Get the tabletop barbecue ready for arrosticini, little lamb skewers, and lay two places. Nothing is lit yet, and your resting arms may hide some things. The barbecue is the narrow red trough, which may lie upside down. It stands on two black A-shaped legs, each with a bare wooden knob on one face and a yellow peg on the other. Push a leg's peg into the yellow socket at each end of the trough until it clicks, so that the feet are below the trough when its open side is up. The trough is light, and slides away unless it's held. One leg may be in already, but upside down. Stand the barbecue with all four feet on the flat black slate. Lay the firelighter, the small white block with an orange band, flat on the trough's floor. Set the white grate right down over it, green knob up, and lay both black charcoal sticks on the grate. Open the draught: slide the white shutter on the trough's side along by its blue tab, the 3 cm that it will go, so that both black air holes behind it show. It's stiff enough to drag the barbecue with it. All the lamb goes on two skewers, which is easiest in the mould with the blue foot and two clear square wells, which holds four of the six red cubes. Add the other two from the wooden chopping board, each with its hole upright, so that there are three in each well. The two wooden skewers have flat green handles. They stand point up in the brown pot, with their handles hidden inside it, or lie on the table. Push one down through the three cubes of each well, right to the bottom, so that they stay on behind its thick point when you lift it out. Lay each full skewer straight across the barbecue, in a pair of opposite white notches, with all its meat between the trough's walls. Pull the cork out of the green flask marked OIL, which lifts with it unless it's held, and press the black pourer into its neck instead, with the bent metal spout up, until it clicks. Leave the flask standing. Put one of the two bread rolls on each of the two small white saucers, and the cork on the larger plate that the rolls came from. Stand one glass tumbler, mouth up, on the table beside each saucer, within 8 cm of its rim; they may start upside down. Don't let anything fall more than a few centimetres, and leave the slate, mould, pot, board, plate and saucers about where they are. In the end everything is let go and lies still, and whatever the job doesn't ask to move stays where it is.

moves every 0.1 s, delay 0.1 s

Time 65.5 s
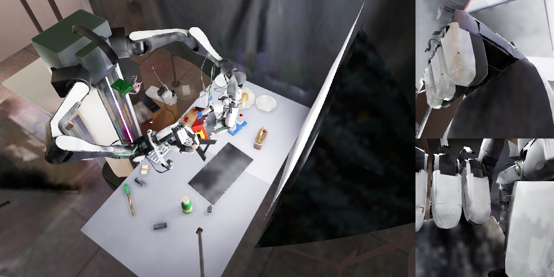C555 R490719397587549506456583465018 L505741442418496442530582451081

R494516490509512511490 L505507482499502483490
R494515491510512511490 L504507482499502483490
R495516491510511511490 L504506482499501483490
R496516491511510511490 L504505482499502482490
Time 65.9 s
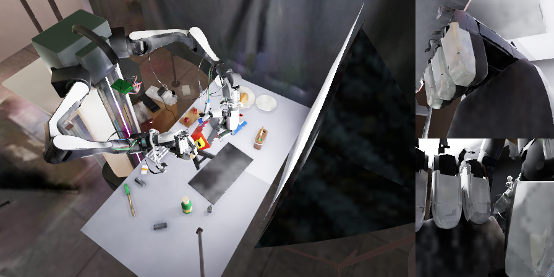C555 R487727390576565496435575489018 L508745436420516443549572451081

R496516490511510511490 L504505482499502482490
R497516490512510511490 L503505481499502482490
R498516488512510510490 L502505482499503482490
R499515487512509510490 L501506482499503482490
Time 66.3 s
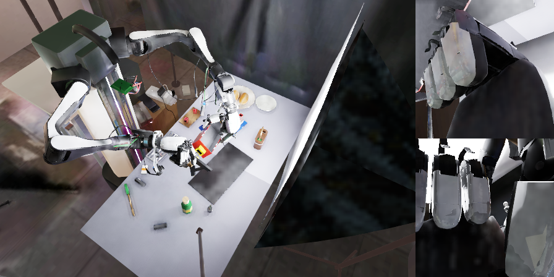C555 R485735385564577496424564512018 L510748430425533442564560452081

R499516487513508510490 L501505482499503482490
R499516487514507510490 L500505482500504482490
R499516486514507511490 L500505482500503482490
R500516485514506511490 L499505482500503482490
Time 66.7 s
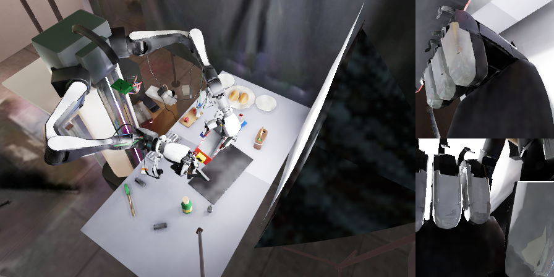C555 R484742381553585504419549531018 L511750424433547443574546451081

R502515486515505510490 L498505483500504481490
R502516485515505509490 L497504482500504482490
R502509490509503505490 L497502488500504488490
R502508492508501505490 L497501489500503489490
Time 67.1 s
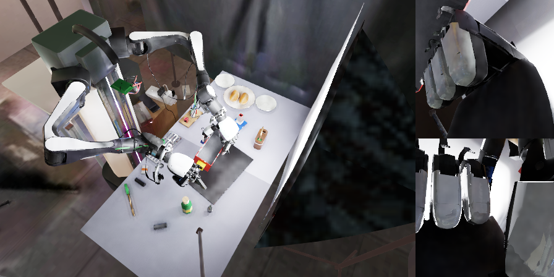C555 R483749375540590519416527547018 L511752417446561443583527451081

R502510494510500507490 L498501488500502488490
R503511495511500507490 L499502489501503488490
R504505495505501503490 L499501492500502492490
R503504496504500502490 L497500492500502494490
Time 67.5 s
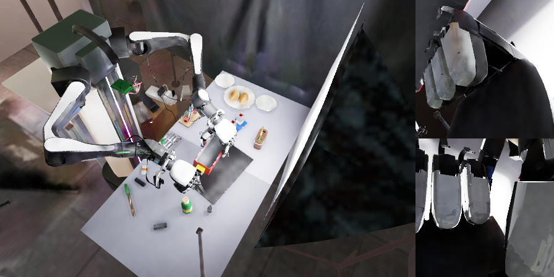C555 R483753373533590529415514551018 L512753415453568443585518451081

R502506499505499503490 L498500493500502493490
R503507500507499503490 L499499492499502492490
R503506497506500503490 L498499492500502493490
R503506496506500503490 L498500492500502493490
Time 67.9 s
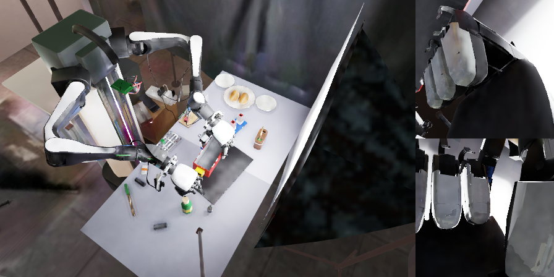C555 R483755370529589535415507553018 L511754412458571443586511450081

R503505498505500503490 L499499492500502493490
R503503500503500502490 L499499495500502495490
R503501502 L499498497499502497490
R502500504 L500498498
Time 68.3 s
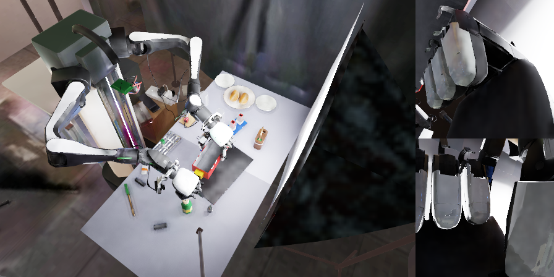C555 R483756368526588539416501554018 L511754410461573444586507449081

R501500504 L501497498
R501501504 L501497498
R501501503 L501498499
hold
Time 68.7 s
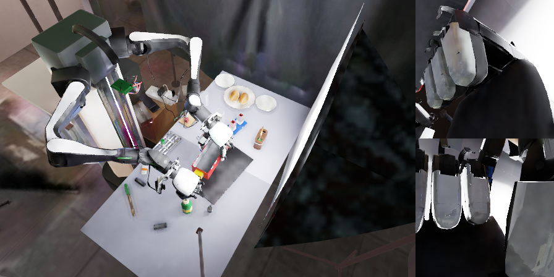C555 R484756369526588540416501554018 L510754410462573444586505449081

hold
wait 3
R501499500500498500490
R502498500
R503498501
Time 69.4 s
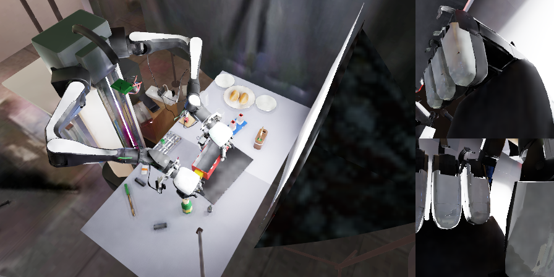C555 R484757370525588540415501552018 L510754410462573444585505448081

R503498502
R503499504
R503500505
R503500505
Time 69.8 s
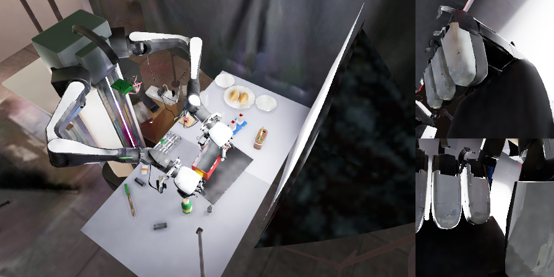C555 R485756370525588540414501552018 L510754410462573444585505448081

R503499505
R503499504
R503499505
R503499506
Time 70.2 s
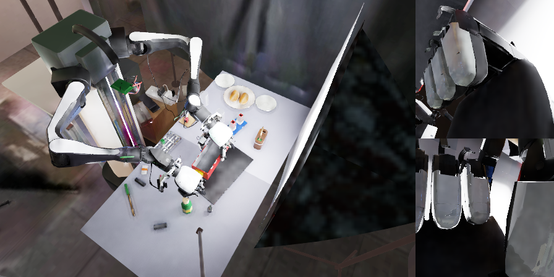C555 R486756371525588540415501552018 L510754410462573444585505448081

R504499507
R503499506
R502499505
R502499504
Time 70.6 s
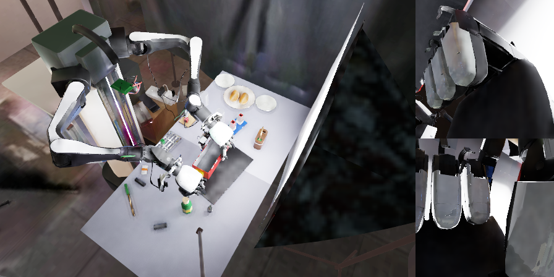C555 R486756371525589539415501553018 L511754410462574444586505449081

R502499504
R502499504
R501499504
R501499503
R501500503
R501500502
R501500502
R501500502
R501500502
R500500502
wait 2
R498500497
R495500493
R495499493
R495498492
